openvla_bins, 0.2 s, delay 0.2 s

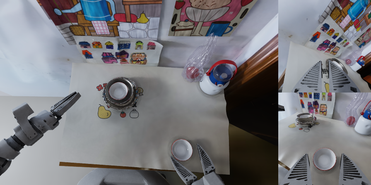R 179 235 661, -28 -47 84, 92 -37 10, 103. L -262 13 707, 62 -62 48, 68 13 -72, 20. Base. Camera 769, -2 -32 -95

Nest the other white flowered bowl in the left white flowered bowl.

128 128 128 128 128 128 221 128 128 128 128 128 128 45 128 128 128
